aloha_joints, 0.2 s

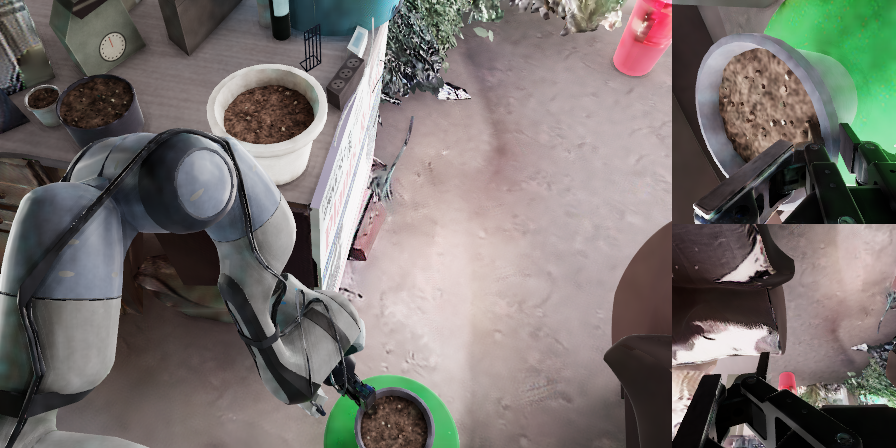R joints -3 -64 -8 -160 -3 126 -7, 348 -389 578, 49 0 -87, 1 100 1, 88. L joints 17 60 -35 -130 -78 173 93, 328 88 9, -15 -59 -79, 28 75 -60, 19. Camera 48 36 1111, 49 21 -84, 39 -92 0
[0.301, 1.043, -0.609, -2.275, -1.360, 3.013, 1.625, 0.22, -0.053, -1.115, -0.140, -2.786, -0.060, 2.200, -0.114, 1.00]

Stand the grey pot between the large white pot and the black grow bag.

[0.301, 1.052, -0.609, -2.267, -1.358, 3.013, 1.630, 0.07, -0.053, -1.115, -0.140, -2.786, -0.060, 2.200, -0.114, 1.00]
